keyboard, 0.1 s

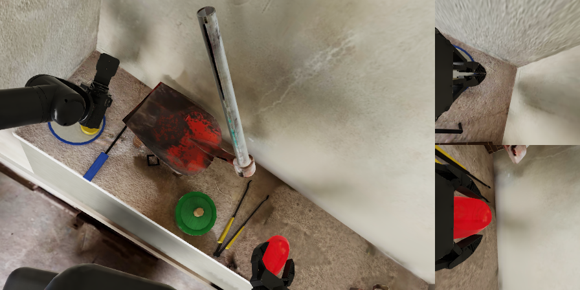R 591 918 32, 53 19 83, 84 1 -54, 90. L -8 958 480, -4 81 59, 97 17 -16, 0. Camera 1004, 36 87 33, 92 -39 0

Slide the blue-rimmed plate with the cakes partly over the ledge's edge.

R> a2 r2 w1 q1 x10
